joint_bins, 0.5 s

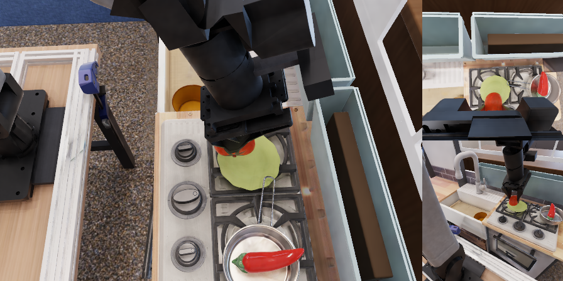R joints -7 94 68 -41 2 -5, 341 -52 86, 40 -8 -91, -5 -100 6, 35. Camera 299 -272 506, 3 45 -89, 100 -7 0

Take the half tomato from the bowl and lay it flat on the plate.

121 138 123 146 123 123 80
